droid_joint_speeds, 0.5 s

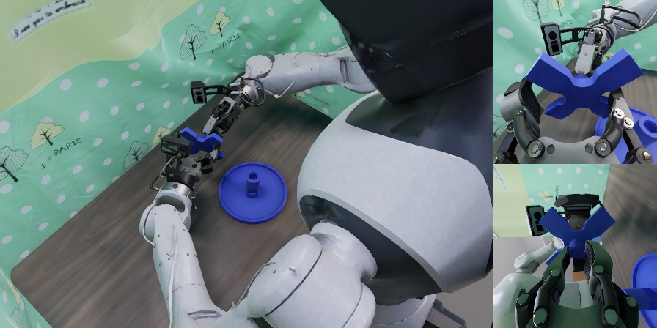R joints -28 -61 14 -47 65 -24 74, 461 -38 200, -7 100 -5, 2 -5 -100, 20. L joints 62 -68 -49 -74 70 -36 21, 464 -14 198, 41 -91 5, -91 -41 0, 96. Camera -23 390 1015, 35 -43 -83, -77 -63 0

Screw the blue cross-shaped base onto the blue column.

[0.00, 0.00, 0.00, 0.00, 0.00, 0.00, 0.00, 1.00, 0.00, 0.00, -0.01, -0.01, -0.01, 0.00, -0.01, 0.65]
